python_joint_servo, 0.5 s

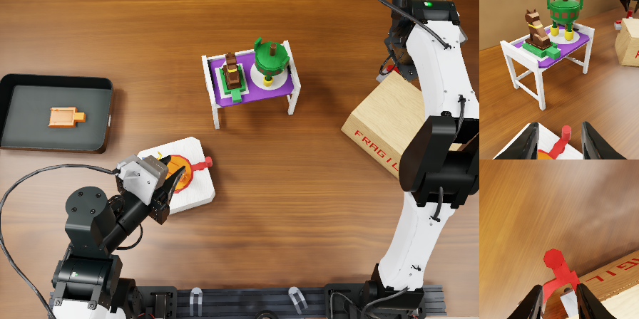R joints -4 129 116 -65 27 62, 481 -357 134, 16 -46 -87, -94 -34 0, 25. L joints -4 30 18 -7 30 11, 239 140 200, 76 -58 -30, -61 -80 -1, 31. Camera 29 22 903, 30 0 -95, -1 -100 0
right.servo_j([-0.072, 2.244, 2.033, -1.128, 0.473, 1.074])
right.gripper.move(0.025)
left.servo_j([-0.078, 0.532, 0.306, -0.129, 0.515, 0.186])
left.gripper.move(0.031)

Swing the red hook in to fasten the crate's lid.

right.servo_j([-0.070, 2.235, 2.041, -1.135, 0.486, 1.075])
left.gripper.move(0.030)
